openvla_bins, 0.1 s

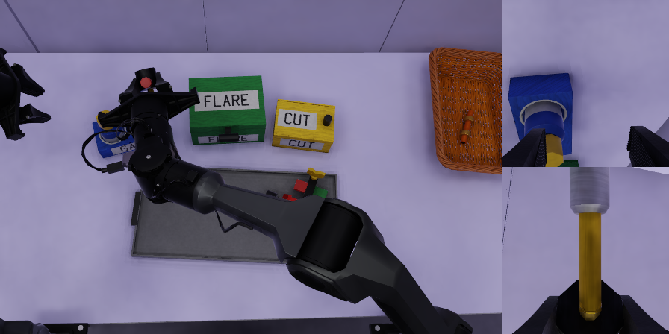R -178 -144 768, -19 -69 70, -97 25 -1, 34. L -385 -113 799, 31 14 94, -31 -92 23, 49. Camera 855, 4 -39 -92

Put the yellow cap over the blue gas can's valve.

121 127 136 132 123 131 0 123 125 126 133 128 135 128
